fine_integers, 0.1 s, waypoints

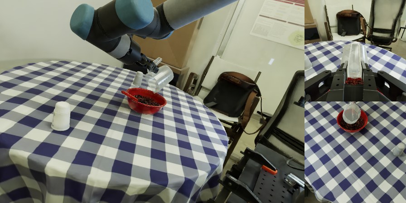R 595 -38 171, -15 -92 -36, -99 16 0, 23. Camera 205 503 316, 50 -78 -37, -74 -61 28
59526,-3783,17088,13356,-15645,9148,2272

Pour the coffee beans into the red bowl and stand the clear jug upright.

59259,-5484,18393,14441,-16873,8191,9
